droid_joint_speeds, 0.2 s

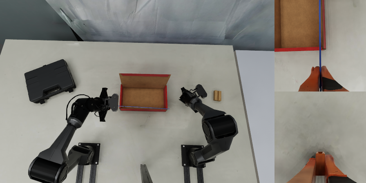R joints 14 108 -47 -43 38 114, 313 -305 20, 18 -37 -91, -89 -45 0, 10. L joints -13 77 -45 -25 50 92, 239 162 158, 12 -34 -93, -99 2 -14, 2. Camera 60 22 971, 31 0 -95, 2 -100 0

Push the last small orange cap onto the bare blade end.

[-0.02, -0.17, -0.08, 0.20, 0.20, -0.24, 1.00, 0.00, 0.00, 0.00, 0.00, 0.00, 0.00, 1.00]
